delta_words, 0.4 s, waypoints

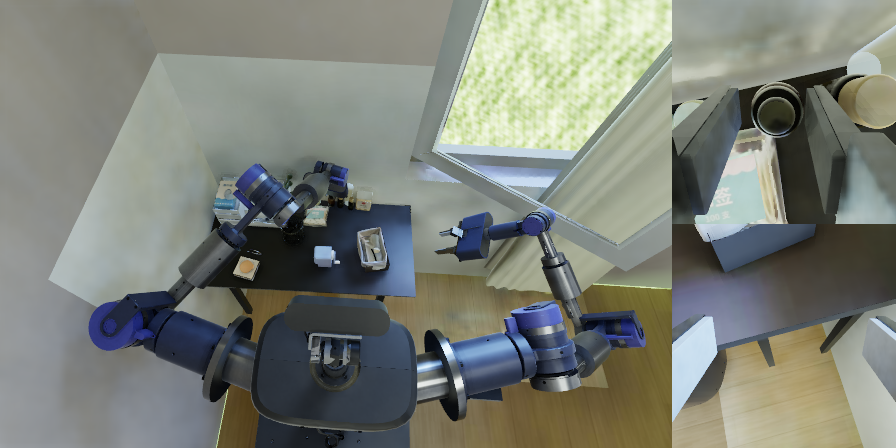R 366 1137 588, -62 76 21, 33 0 94, 65. L -16 1228 849, 11 93 34, 96 -1 -29, 29. Camera 1301, 0 86 50, 100 0 0

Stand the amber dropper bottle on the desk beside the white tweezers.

R right 0 close 1 L left 1 up 1 away 3 tipaway 1 close 16
